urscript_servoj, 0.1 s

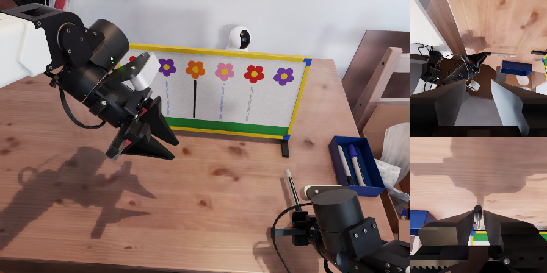R joints 28 72 18 2 15 17, 262 -209 41, 65 7 -76, -9 100 2, 14. L joints -23 101 92 -70 47 65, 288 53 218, -17 -73 -67, 98 -8 -17, 33. Camera 2 -11 586, 65 1 -76, 5 -100 3
servoj([0.4807, 1.2522, 0.3170, 0.0274, 0.2672, 0.3011]) # right
rq_move(213) # right
servoj([-0.3942, 1.7697, 1.5993, -1.2229, 0.8215, 1.1364]) # left
rq_move(159) # left

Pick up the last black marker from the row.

servoj([0.4381, 1.1621, 0.3472, -0.0474, 0.1248, 0.1702]) # right
rq_move(255) # right
servoj([-0.3847, 1.7646, 1.5954, -1.2316, 0.8241, 1.1461]) # left
rq_move(156) # left
